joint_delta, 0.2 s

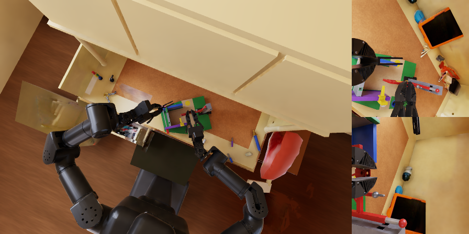R joints 96 -141 -68 -105 -83 -12 -33, 575 21 143, 79 55 -26, 57 -82 0, 14. L joints -68 61 -43 -114 94 72 12, 519 180 226, 54 -45 -71, -66 -75 -3, 10. Camera 413 46 1126, 11 4 -99, 38 -93 0

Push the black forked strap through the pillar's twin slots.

R504498502505502498503486 L486480495508495511495490
